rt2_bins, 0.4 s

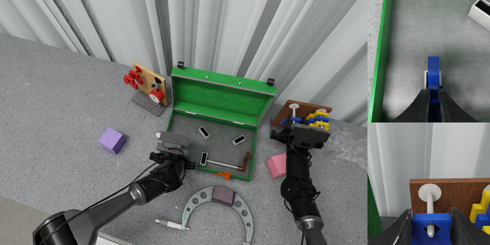R 576 -220 162, 98 6 -17, 6 -100 0, 36. L 404 111 47, 59 2 -81, 5 -100 1, 10. Camera 156 12 807, 43 13 -89, 29 -96 0

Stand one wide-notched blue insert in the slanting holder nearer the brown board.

0 99 126 129 128 129 127 204 128 128 128 128 128 128 255
